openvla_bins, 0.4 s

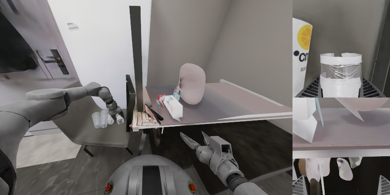R 277 221 497, -2 -18 98, 100 -2 2, 119. L -257 216 809, 15 76 63, 91 -35 21, 65. Base. Camera 648, 0 -84 -55

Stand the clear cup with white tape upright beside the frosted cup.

128 128 128 128 128 128 253 133 122 123 138 128 132 130 128 128 128
